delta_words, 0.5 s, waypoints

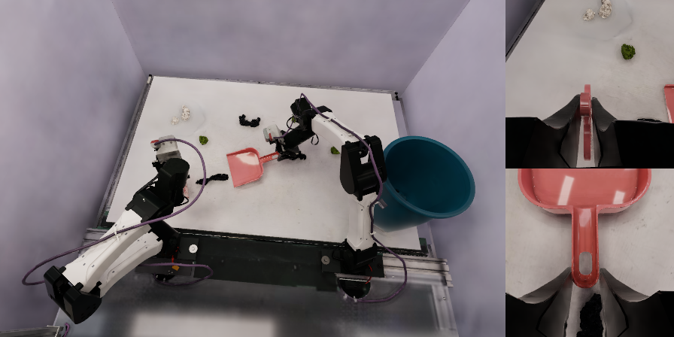R 106 891 516, -67 73 -13, -22 -3 98, 26. L -243 767 420, -24 33 91, 97 -1 25, 8. Camera 947, 1 89 46, 100 -1 0

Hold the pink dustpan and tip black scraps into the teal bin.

R right 1 down 11 away 2 tipnear 3 tipleft 2 open 14 L up 1 away 1 tipaway 0 close 7
